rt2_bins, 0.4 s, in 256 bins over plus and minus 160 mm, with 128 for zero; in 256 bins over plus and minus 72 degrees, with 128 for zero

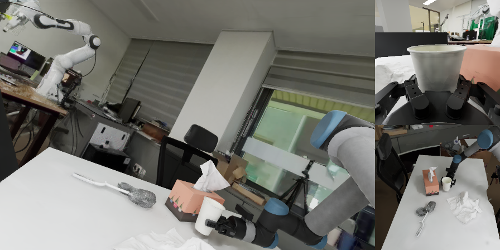R 645 29 69, 17 98 -9, 98 -18 -4, 70. Camera 54 472 300, 94 -34 7, -33 -83 45

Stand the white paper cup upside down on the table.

0 112 90 148 138 183 129 45
